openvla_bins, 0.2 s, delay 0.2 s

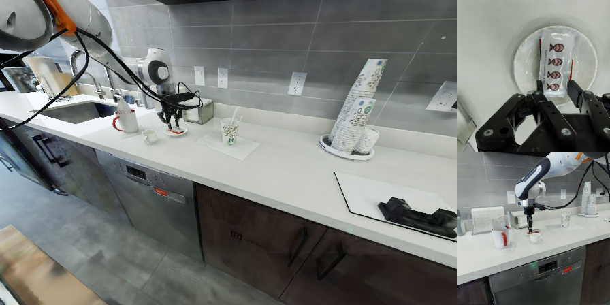R -305 -148 814, -1 83 56, -63 43 -64, 41. Camera 359, 4 -85 -53

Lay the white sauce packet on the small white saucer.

128 106 111 128 128 128 163
